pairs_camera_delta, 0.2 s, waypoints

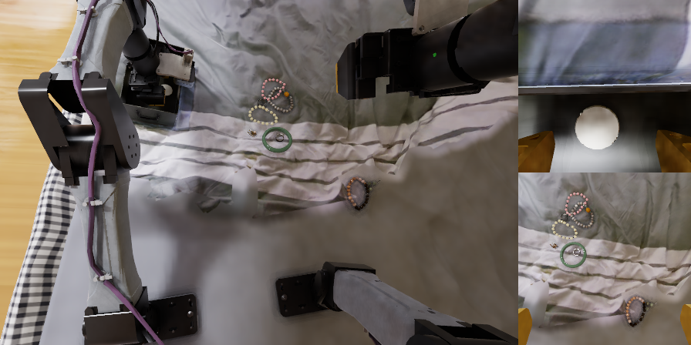R 166 -127 352, -13 -17 98, 99 -10 11, 93. L -237 -210 656, 4 28 96, -4 96 -28, 65. Camera 591, 8 -33 -94

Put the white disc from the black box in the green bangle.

R: position x=+0 y=+0 z=+0 | L: position x=+5 y=-5 z=+4 rotation rx=+0.1 ry=-0.1 rz=+0.0 grip=-1
